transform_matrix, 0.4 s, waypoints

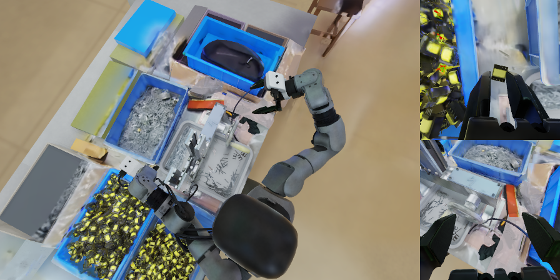R 173 -341 263, 68 43 -59, 52 -85 -3, 82. L 400 58 84, 35 7 -93, -3 -100 -9, 18. Camera 146 -6 853, 13 -23 -96, -86 -50 0
right matrix: 0.514 0.519 0.683 0.173 0.288 -0.855 0.432 -0.341 0.808 -0.025 -0.588 0.263; gripper: 0.082
left matrix: 0.937 -0.031 0.349 0.400 -0.061 -0.995 0.073 0.058 0.345 -0.089 -0.934 0.084; gripper: 0.018

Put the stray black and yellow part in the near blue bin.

left matrix: 0.929 -0.035 0.369 0.403 -0.065 -0.996 0.068 0.055 0.365 -0.087 -0.927 0.093; gripper: 0.005
